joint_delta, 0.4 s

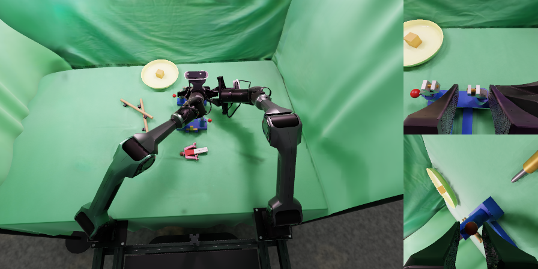R joints 2 134 -92 82 50 2, 523 -100 64, 38 78 -50, -64 -17 -75, 30. L joints -44 139 -122 50 46 -73, 521 -47 109, 77 -1 -64, -1 -100 1, 42. Camera -89 -36 883, 45 -2 -89, -3 -100 1

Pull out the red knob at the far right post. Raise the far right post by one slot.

R500500500500500500501 L500503500500500497501
